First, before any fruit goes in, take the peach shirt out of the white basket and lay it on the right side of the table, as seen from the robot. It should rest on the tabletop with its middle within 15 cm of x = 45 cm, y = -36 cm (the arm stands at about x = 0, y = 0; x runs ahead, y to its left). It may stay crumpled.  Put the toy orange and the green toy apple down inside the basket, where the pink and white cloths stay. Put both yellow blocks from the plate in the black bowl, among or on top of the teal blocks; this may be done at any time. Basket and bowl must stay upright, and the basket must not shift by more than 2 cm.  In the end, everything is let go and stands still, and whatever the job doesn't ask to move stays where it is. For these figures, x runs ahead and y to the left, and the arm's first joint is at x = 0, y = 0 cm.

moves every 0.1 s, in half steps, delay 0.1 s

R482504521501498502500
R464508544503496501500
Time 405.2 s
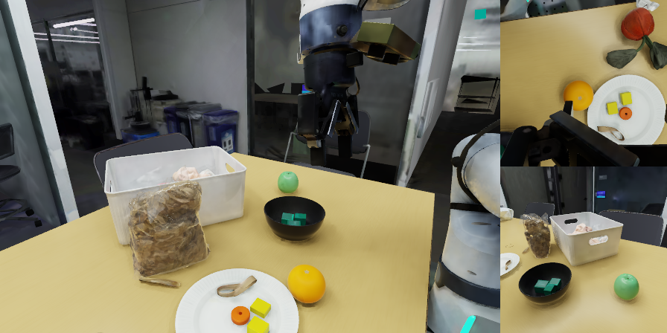C520 R530540355508597477432489427087e642474343

R436514581506494501500
R413516613507492503500
R395516633507490503500
R386516641508488502500
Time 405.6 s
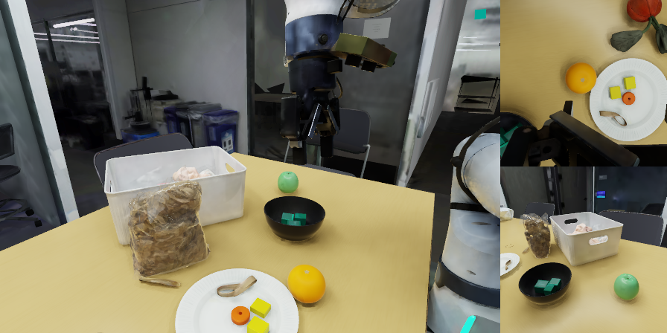C520 R523543364506598480434489426087e635471345

R381518645507488500500
R380518643507488500500
R377518642507488500500
R378516644510488501500
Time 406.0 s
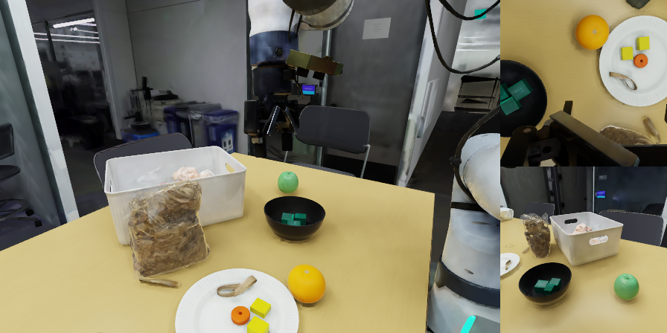C520 R508546384505599484438491422087e617465353

R378516644510488501500
R378516644510486501500
R380516646508486502500
R380518646509486504500
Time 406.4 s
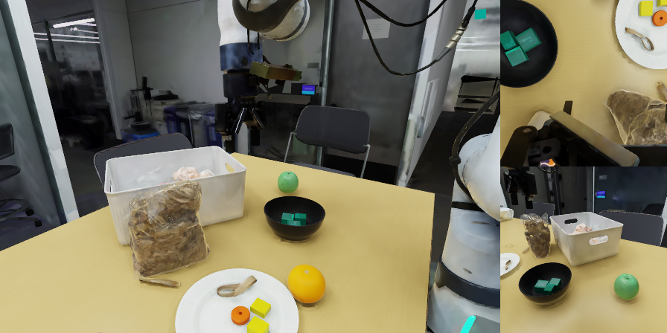C520 R492550403504599489442493419087e599463363

R379518649509488504500
R379518649511488502500
R376518648511488502500
R376520648511488502500
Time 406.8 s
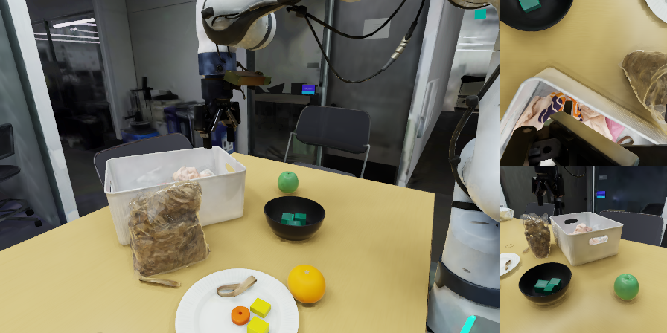C520 R476553423502600493446495416087e582467373

R378520644509488504500
R382520642508488502500
R403514619507490500500
R424510596506490498500
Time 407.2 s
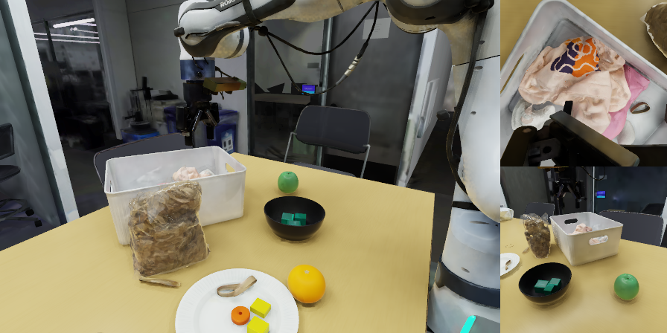C520 R460556441499600497450497413087e567476384

R453502561505494497500
R474494538502496496500
R490490521
R498488515
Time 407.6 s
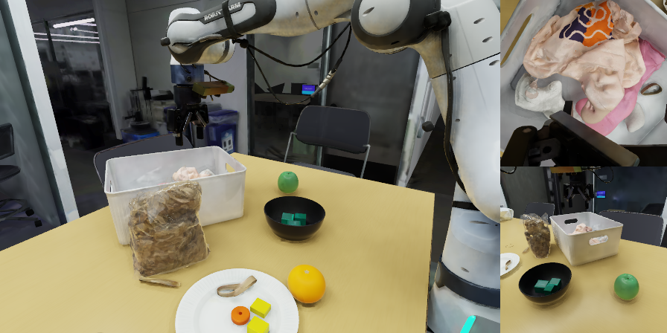C520 R453559449498600499452498412087e559483390

R503490512
R505492511
R504496510
R503498508
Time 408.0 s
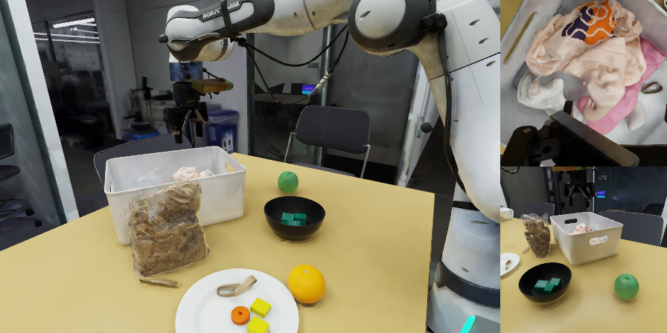C520 R453557450499600499452499412087e558484390

R500502504
hold
hold
hold
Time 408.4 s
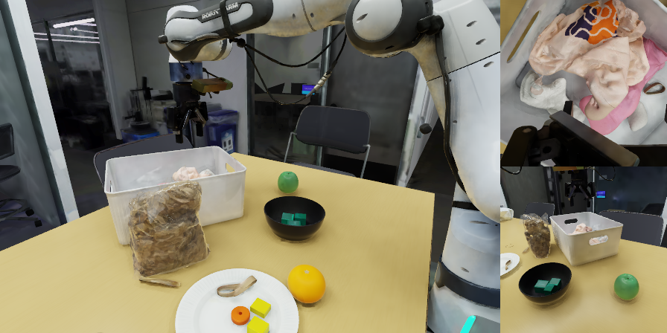C520 R453557451500600499453500412087e557485391

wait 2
R487520506501502502500
R474540514501504502500
R454570525501508502500
R437592535501514502500
R432606539502516503500
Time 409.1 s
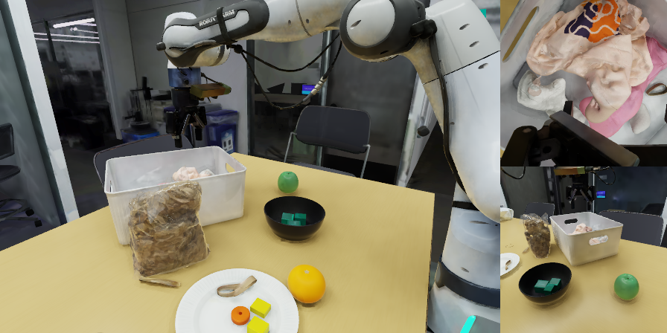C520 R451562452501600499452499412087e554488392

R431608537504518502500
R443600529504514502500
R452590521505510504500
R465584515505506504500
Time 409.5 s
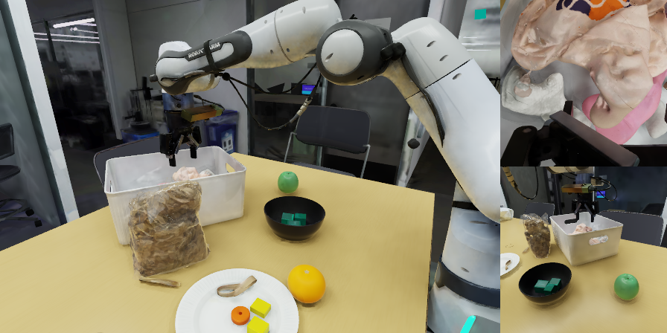C520 R444579457502600498448499415087e547498397

R473580510505506504500
R481568507505506504500
R486556504505506504500
R489534502505506504500
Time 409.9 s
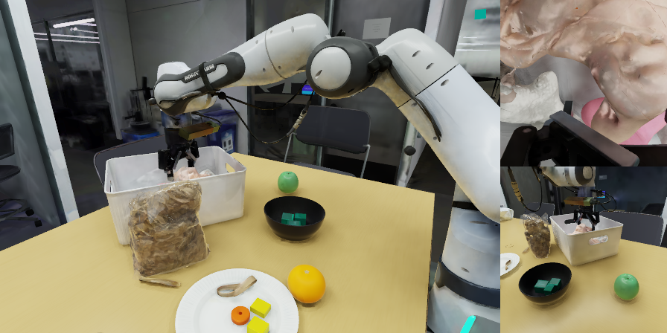C520 R442591458502600498447499415087e544504399

R493518500504506502500
R494506499504506502460
R494502499504506502460
R496502500504506502460
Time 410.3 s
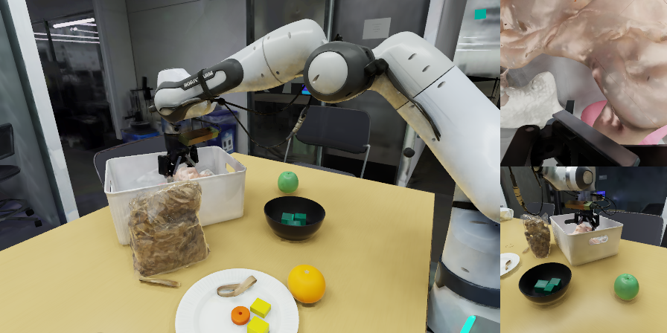C520 R441594458501600498447499415079e543506399

R496502500504506502460
R500502500503504501460
R504504500502502499460
R506504498500500500460
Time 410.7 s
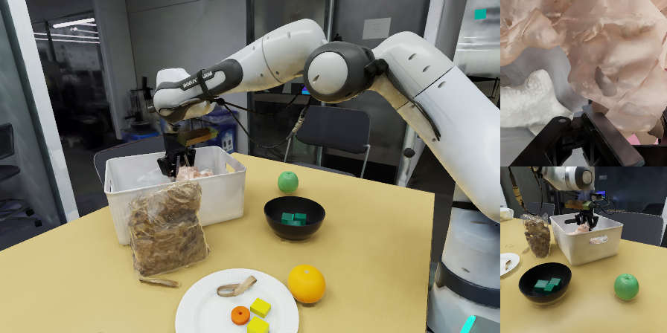C520 R440593459500600500446500416046e543506399

R504504495500500500460
R502504492498500501460
R502500492
R502500492
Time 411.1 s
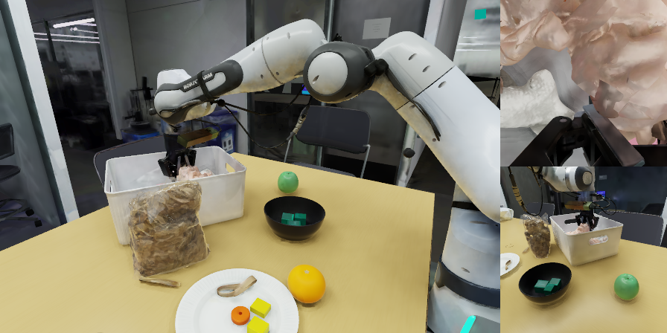C520 R440594459500600501445501416045e543506398

R502498492
R502500492
R503470493499500503490
R503442493502500506490
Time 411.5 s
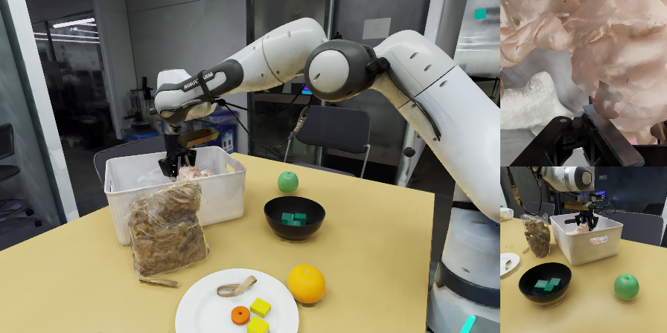C520 R441594459500600501445501416045e544504398

R506406494504500510490
R507380493506500513460
R512362492507500515460
R516354492507500515460
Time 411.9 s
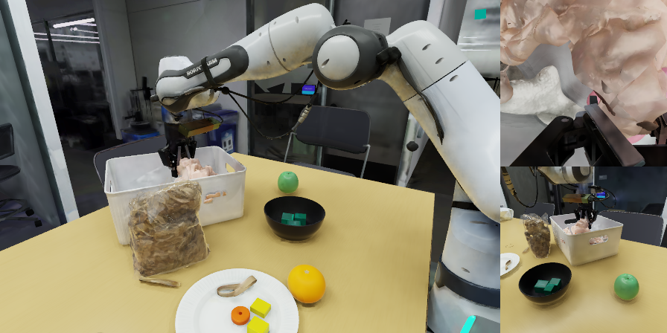C520 R441583458496600503446501416043e547498396

R521348492507500515490
R525344491507500515490
R531340490506500513490
R537338491508500512490
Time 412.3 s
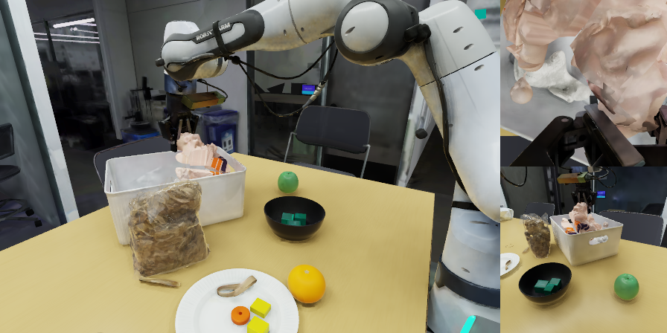C520 R443561458489599508445500416043e555487391

R540350491506500510490
R538362492505500508490
R534394497504500507490
R527420502
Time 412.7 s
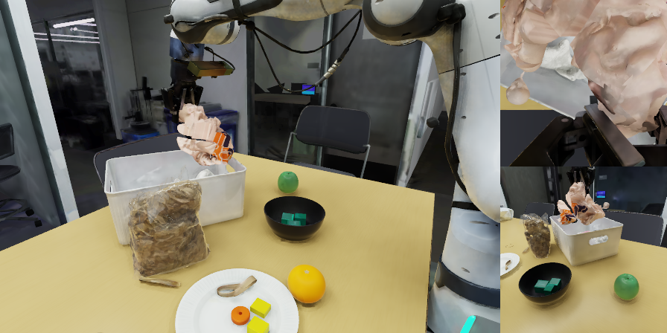C520 R446539456482598512445500416043e563479387

R518454505
R512474507
R505486508
R505490508
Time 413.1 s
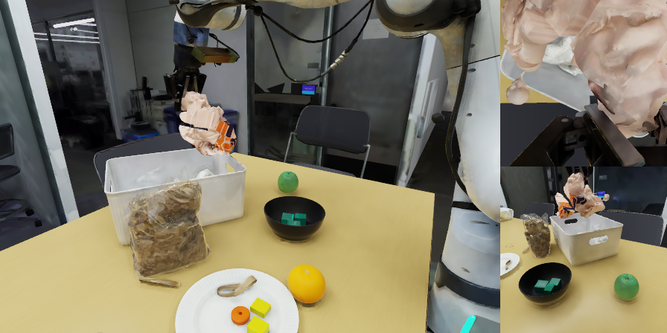C520 R449533455481597513445500416043e566477385

R504488510
R504486510
R503486508
R500486507
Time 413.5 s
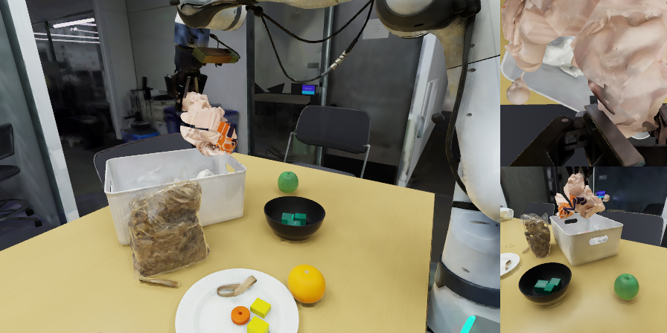C520 R449533455482597512445500417043e566477385

R496488505
R495494503
R494498502
R494504502
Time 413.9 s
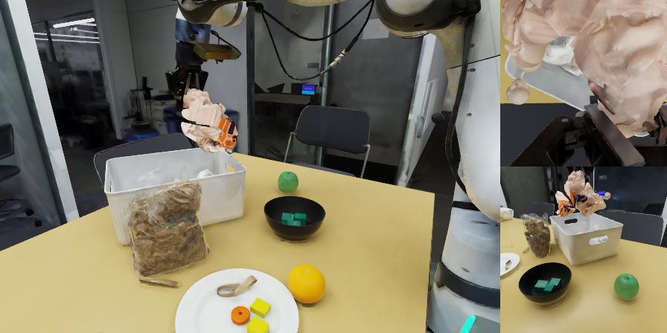C520 R450531456482597513445500417043e566477385

R494506502
R494506502
R494504502
R496502500
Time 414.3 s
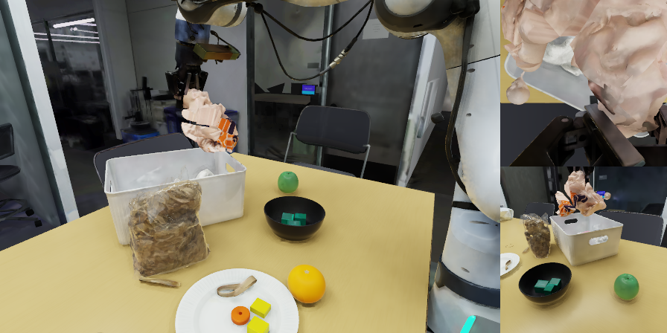C520 R450531456482598512445501416043e566477385

hold
hold
R528498506500496500490
R558500513499492498490
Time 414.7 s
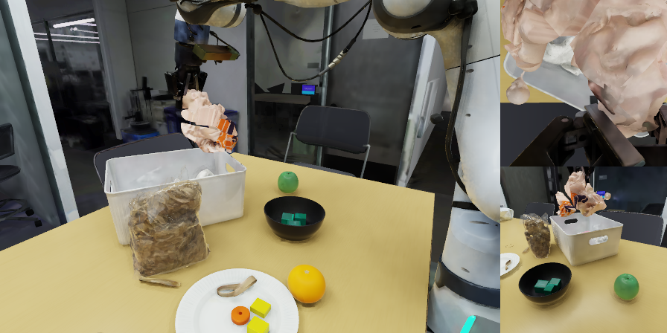C520 R449532456482598512446501416043e566477386

R607500522498486497490
R648500524497482495490
R679498521497478495490
R695498516497476495490
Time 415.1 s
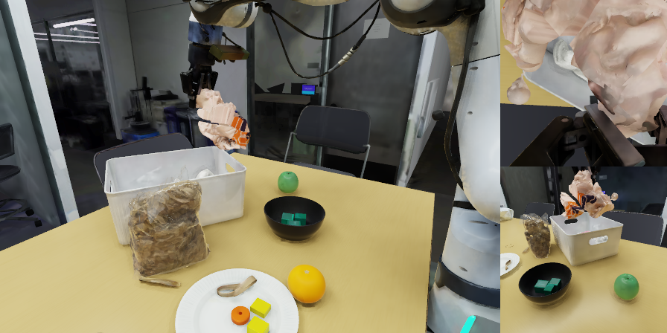C520 R461532463483598511452502412043e571474385

R699502511497476495490
R699506506497476495490
R695514504497476495490
R692518503497476495490
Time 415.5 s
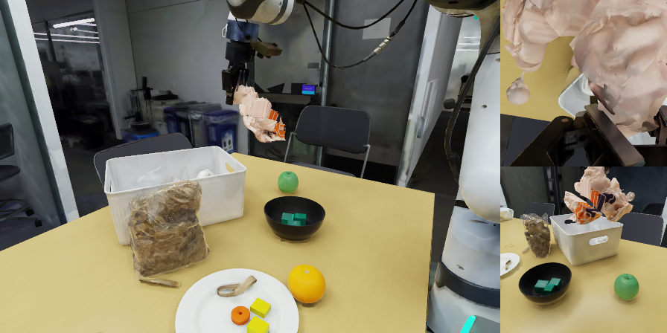C520 R487530470486599509463503407043e584468380

R690524504495476496490
R687528506495474496490
R682534507495474496490
R678538507496474498490
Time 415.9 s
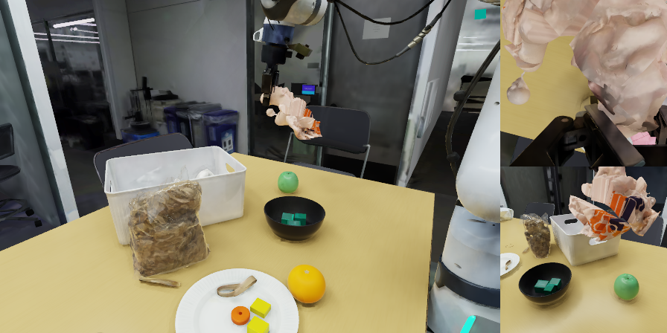C520 R514532475490599506476503403043e594465375

R675544507496476498490
R673550508498476497490
R672554509498476497490
R671556512500474496490
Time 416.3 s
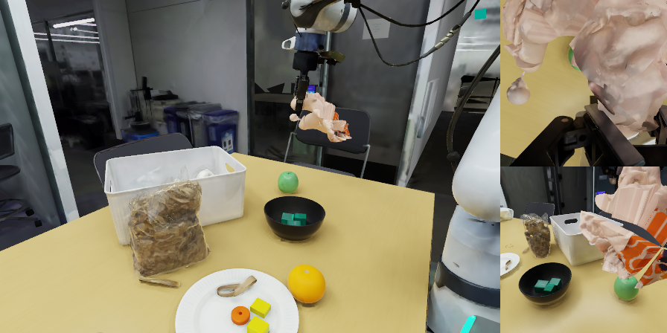C520 R539538480492600502488501401043e601464372

R664572512501472494490
R656586514502472492490
R622618510505470492490
R594644506505470492490
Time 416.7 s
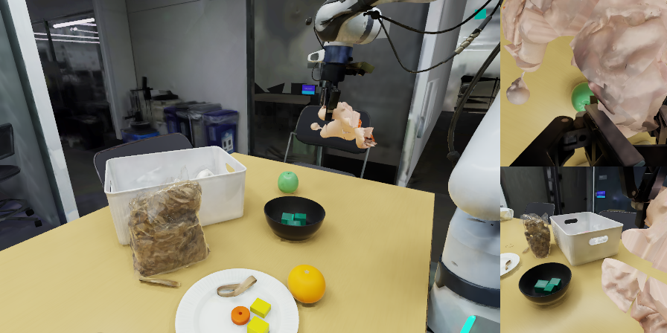C520 R563547484495600499502499400043e604464372

R548664498504470491490
R518674491504472491490
R478652483503480493490
R449628476504486495490
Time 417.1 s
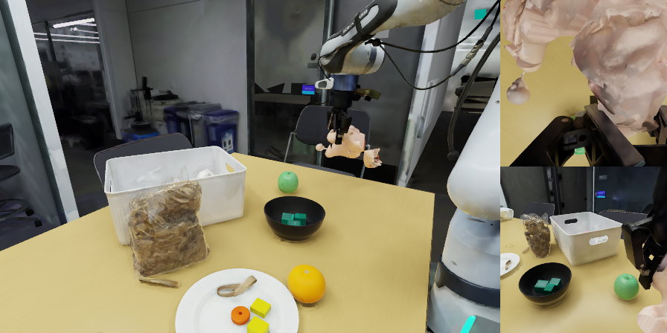C520 R571569485498600498516498401043e602465377

R428596472503492498490
R417578470
R420568471505502504490
R427566471505506504490
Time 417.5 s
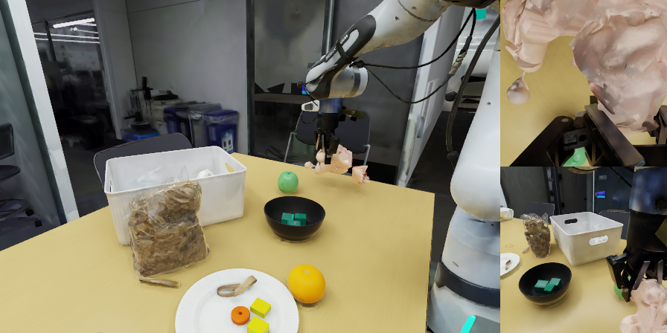C520 R561584482502600498523498403043e596466382

R443560474505506504490
R457552478503508505490
R475536483503508505490
R489522486502508503490
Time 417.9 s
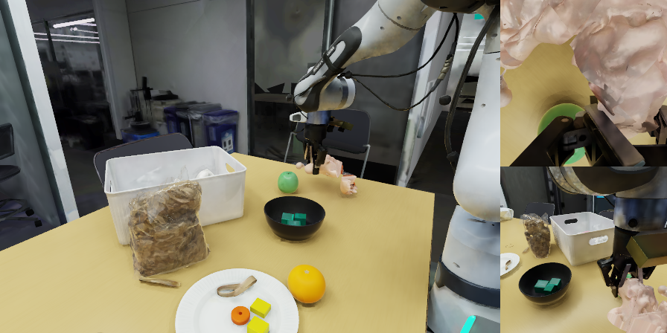C520 R552592480502600498523498403043e591468385

R496512490504506502540
R498506489505506504540
R498504489505506504540
R498504489505506504537
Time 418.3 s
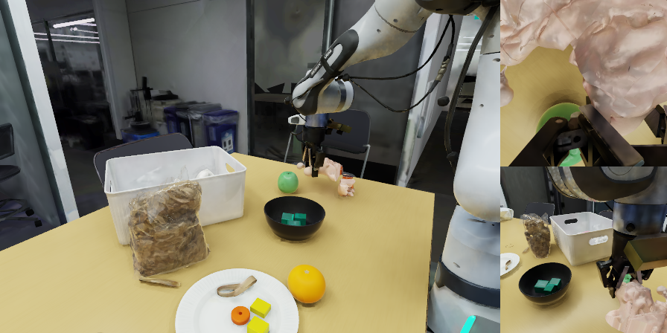C520 R551594480502600498523498403055e590468386

R499504487502506503527
R500500488501504502517
R501496490499502503508
R501494494
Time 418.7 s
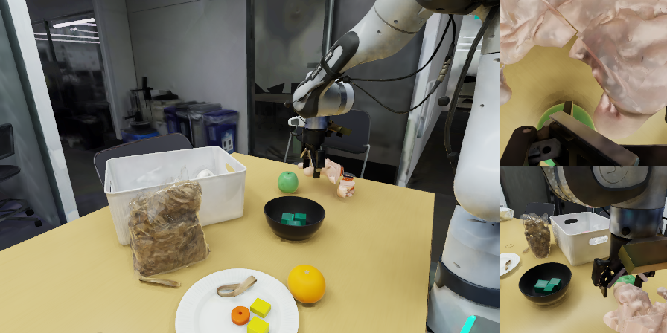C520 R551595479501600500521499402088e590468385

R503494498
R503496501
hold
hold
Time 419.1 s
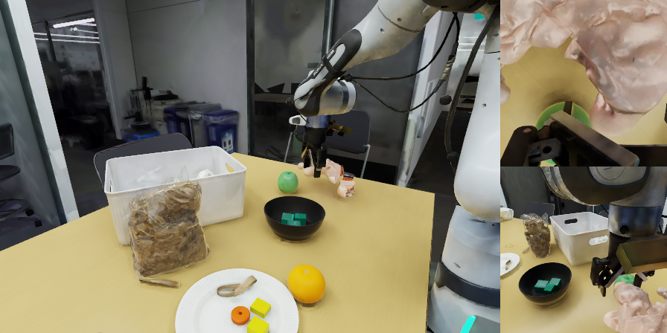C520 R551594478500600500520500402087e591467384

hold
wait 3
R501470502
R501440502
R497396481
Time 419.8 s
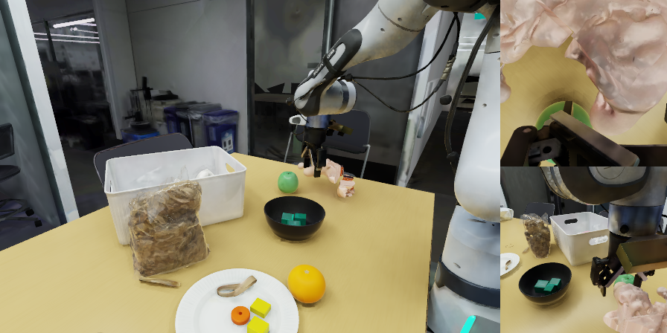C520 R551593478499600500520500402087e592467383

R494362461501498497500
R486390412503494493500
R480430368504494491500
R476478335504492488500
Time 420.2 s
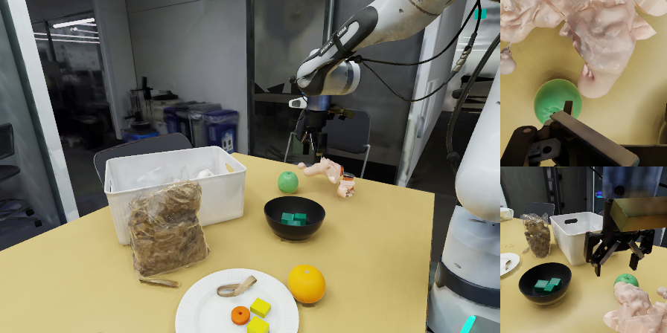C520 R548579472498600499523500403087e599465376

R478510317504492488500
R481520315506492487500
R485520320508494490500
R485516327511494491500
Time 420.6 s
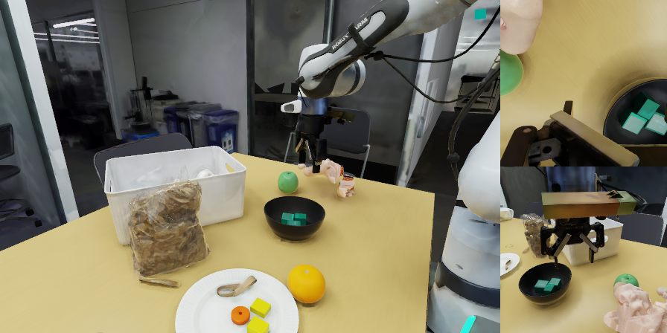C520 R541580445502600497528497404087e608463363

R483514333512494492500
R483514335513492491500
R479514338515492493500
R478514339513494494500
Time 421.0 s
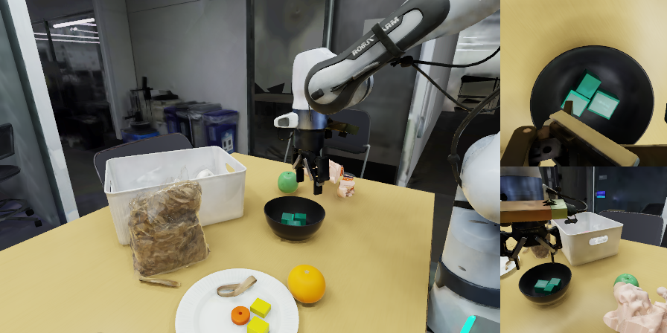C520 R537583422506600498533496406087e616464355

R475514338511496495500
R472514337508496495500
R472516337508496495500
R472516340507496496500
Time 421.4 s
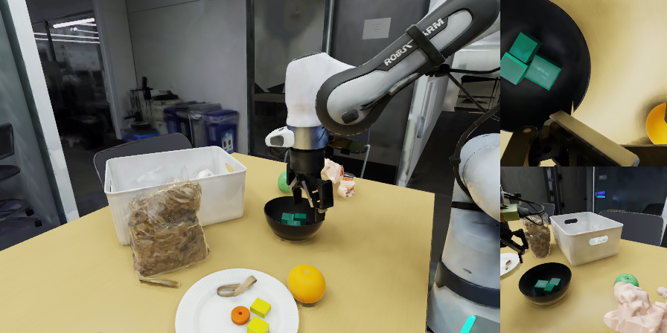C520 R531586392510600502540498408087e623466350

R472516345507496496500
R476512377507498496500
R479510407507500496500
R485508450505502497500
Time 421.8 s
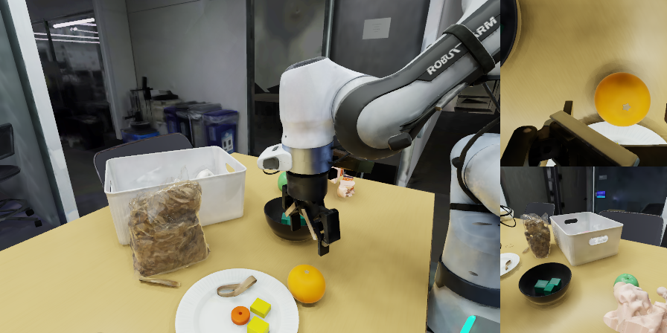C520 R527589369511599505544499410087e625466350

R486504478
R486500493
R485498498
R485496498
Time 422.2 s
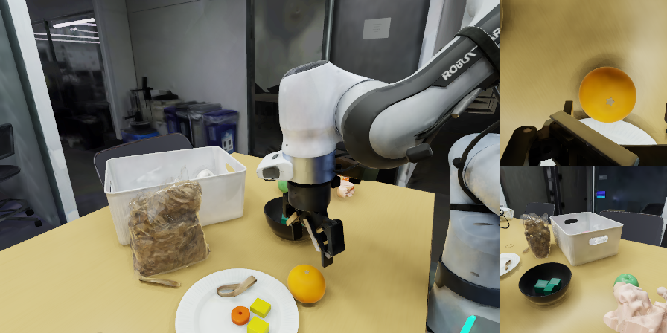C520 R528590365512599505544499410087e624466350

R485498498
R490498499
R495500503
R499500506
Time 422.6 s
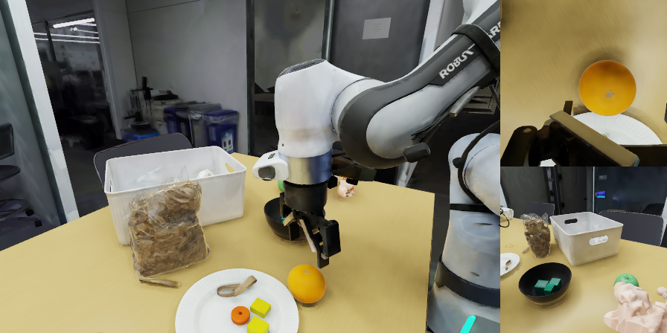C520 R526590364512599506543500410087e623466350

R502500506
R503500505
R502498503
hold
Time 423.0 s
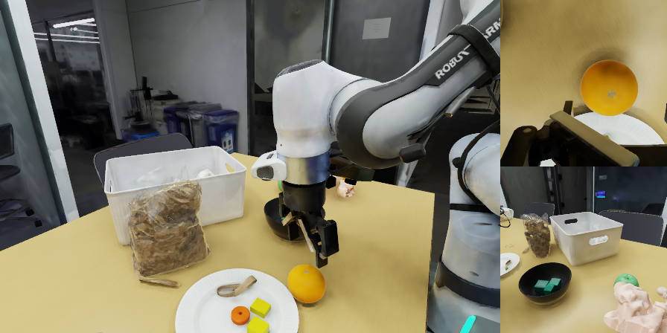C520 R525589364512599506542500409087e622466350

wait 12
R504502500
R504502500
R511524498
R515546498
R514568496
R507582496
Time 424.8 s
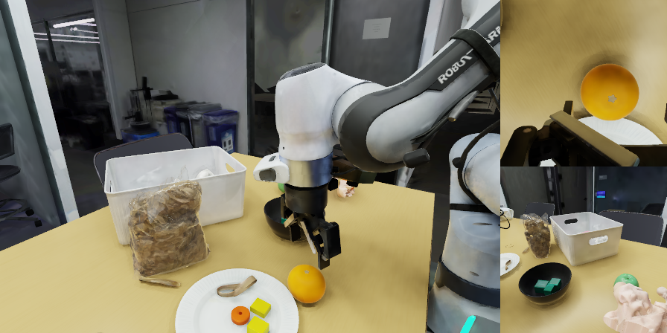C520 R527592365512599507543501410087e621466350

R501588494
R495592496
R493584497
R493574497
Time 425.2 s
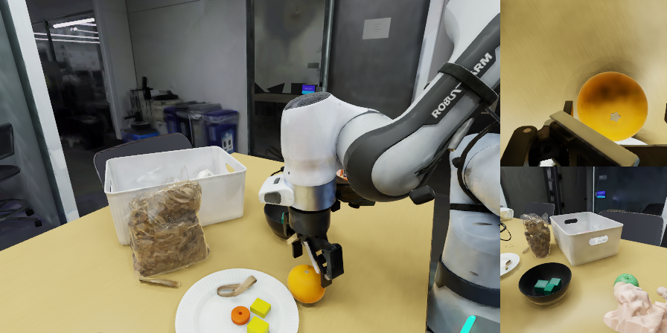C520 R528603365512599507545501410087e615464351

R492564495497506499500
R492556495
R492542495
R492530495
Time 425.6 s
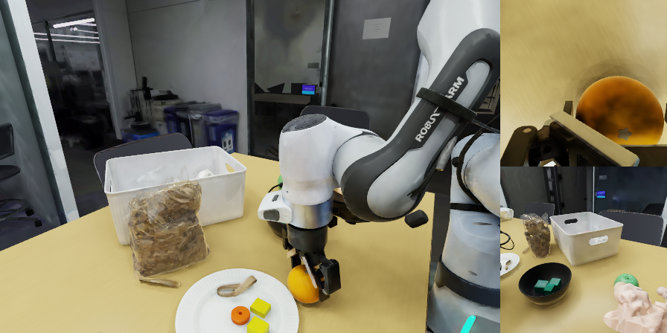C520 R528610365512599506544500410087e605463354

R492520495
R492514495
R493510497500504500460
R492508498500504500460
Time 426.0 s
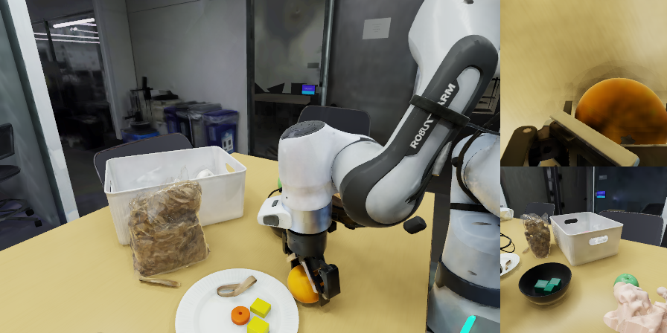C520 R528613364512599506544500410086e602463355

R493508497500504500460
R496506498500504500460
R498508497499502498460
R498506497499502498460
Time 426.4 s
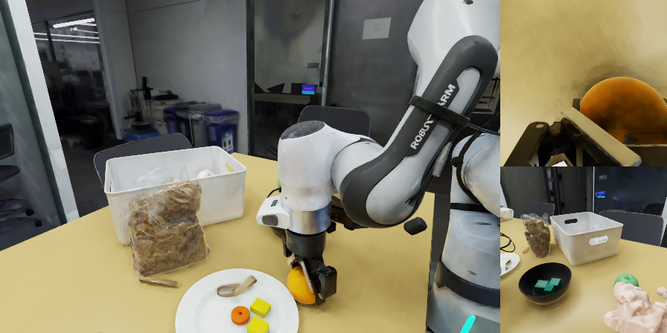C520 R528612364512599506543501410074e602463355

R498478497499502498460
R498448497
R498414497
R498384497
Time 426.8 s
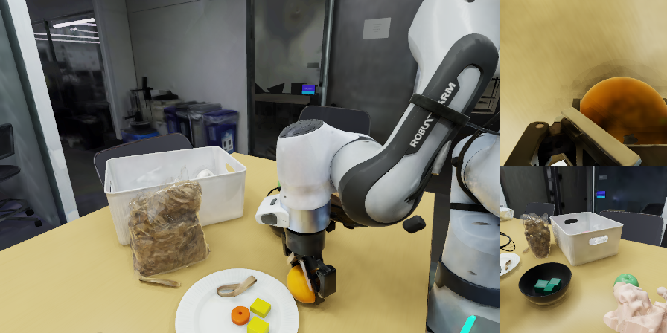C520 R527611365513599507543501410074e604463354

R501384494
R505398490
R509432485494498502490
R511458484491498501490
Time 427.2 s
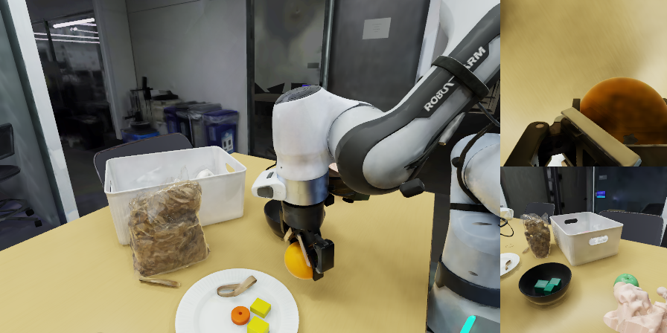C520 R526597366513599509541503409074e615464351

R511478481490498499490
R510486482490498499490
R510488482490498499490
R510488482490496499490
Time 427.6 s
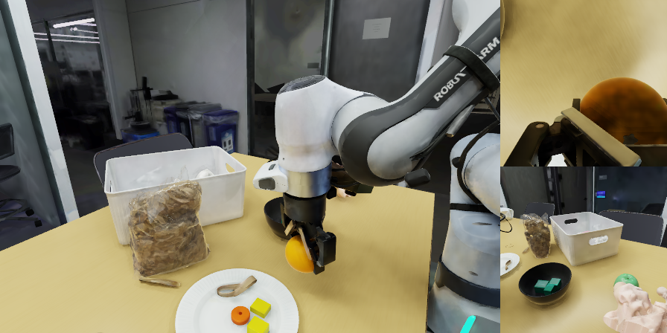C520 R526595366512599509541504409074e619465350

R507488486493498500490
R506490491
R504494495
hold
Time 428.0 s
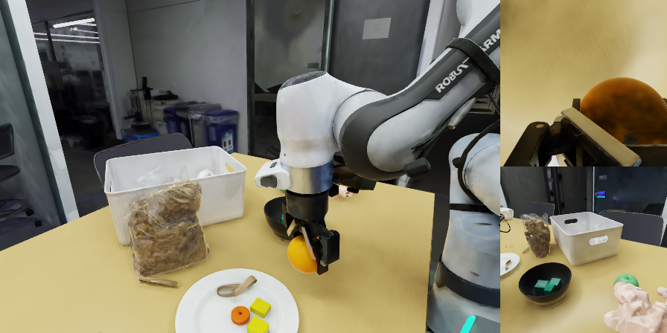C520 R527594364513599506542500409074e621465350

hold
R501504502
R501504502
R501504502
